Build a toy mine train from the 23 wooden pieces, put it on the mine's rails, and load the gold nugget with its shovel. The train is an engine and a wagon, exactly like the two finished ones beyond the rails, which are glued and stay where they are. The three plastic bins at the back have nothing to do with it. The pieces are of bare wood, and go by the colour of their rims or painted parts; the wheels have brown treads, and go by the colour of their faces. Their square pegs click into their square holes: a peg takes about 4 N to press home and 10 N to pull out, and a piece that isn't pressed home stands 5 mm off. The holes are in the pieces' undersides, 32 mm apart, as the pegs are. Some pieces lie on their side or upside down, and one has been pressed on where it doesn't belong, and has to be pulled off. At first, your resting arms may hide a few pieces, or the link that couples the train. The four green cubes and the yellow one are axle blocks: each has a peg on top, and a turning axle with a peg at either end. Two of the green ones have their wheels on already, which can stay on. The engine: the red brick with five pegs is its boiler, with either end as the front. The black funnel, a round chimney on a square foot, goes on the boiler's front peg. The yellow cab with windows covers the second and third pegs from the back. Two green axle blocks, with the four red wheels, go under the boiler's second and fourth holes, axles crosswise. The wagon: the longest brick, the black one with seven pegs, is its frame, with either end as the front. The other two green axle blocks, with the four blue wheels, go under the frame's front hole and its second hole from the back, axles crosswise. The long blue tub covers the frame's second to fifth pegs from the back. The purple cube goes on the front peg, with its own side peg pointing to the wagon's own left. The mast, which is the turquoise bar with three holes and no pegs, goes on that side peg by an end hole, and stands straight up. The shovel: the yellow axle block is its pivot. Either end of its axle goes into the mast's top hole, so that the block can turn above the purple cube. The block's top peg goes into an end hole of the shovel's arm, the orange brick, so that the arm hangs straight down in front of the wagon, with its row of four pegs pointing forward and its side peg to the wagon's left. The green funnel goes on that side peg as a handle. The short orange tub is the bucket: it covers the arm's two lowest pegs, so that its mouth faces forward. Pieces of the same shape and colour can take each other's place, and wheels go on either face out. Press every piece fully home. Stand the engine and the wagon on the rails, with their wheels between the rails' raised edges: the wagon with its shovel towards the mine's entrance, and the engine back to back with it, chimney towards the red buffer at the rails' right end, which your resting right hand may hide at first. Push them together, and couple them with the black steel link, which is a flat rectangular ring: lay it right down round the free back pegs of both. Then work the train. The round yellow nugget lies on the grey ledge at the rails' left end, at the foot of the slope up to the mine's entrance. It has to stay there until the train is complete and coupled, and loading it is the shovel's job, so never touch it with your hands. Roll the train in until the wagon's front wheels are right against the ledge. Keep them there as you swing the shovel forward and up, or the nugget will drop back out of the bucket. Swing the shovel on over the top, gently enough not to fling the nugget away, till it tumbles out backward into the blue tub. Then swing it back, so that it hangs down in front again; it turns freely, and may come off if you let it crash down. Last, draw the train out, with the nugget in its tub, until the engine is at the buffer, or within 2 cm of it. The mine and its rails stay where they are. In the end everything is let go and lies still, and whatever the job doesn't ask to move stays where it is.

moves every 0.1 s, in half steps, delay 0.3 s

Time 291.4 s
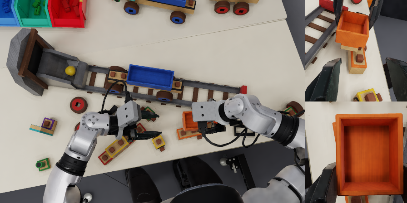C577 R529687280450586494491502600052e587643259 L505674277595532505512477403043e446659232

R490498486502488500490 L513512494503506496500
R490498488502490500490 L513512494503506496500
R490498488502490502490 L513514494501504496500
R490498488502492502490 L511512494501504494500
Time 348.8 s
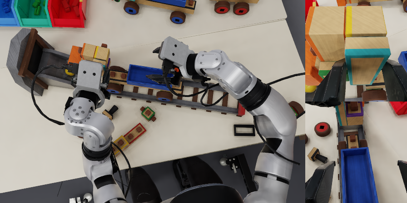C577 R495656312417551522524497597064e563638273 L465658313513549586597511479031e465665250

R473500501506492499500 L509514496497504493490
R474500499507492497500 L511512496497504493490
R478500500506492499500 L511512498497504495490
R480498500506494499500 L509506497498506498490
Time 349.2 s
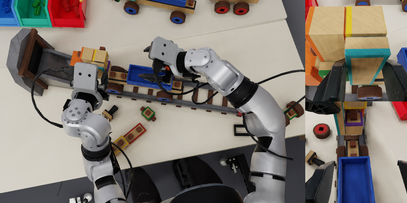C577 R490658313416551520519494598064e558639274 L464661312515550585598503481031e465666250

R480500500506494499500 L509508497496506497490
R478500498505492497500 L509510497497506495490
R482498499504494499500 L509508497
R490496498504496499500 L508504499
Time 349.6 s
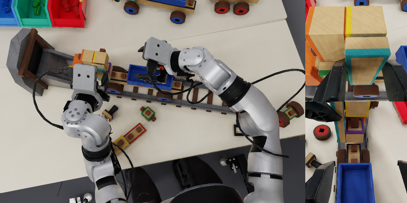C577 R487659314416551518517493598064e555639274 L464662312516551585598499482031e466667250

R494494497 L510502500500506502490
R494494497 L510500500500506502490
R494494497 L510500500500506502490
R494494497 L510500500500506502490
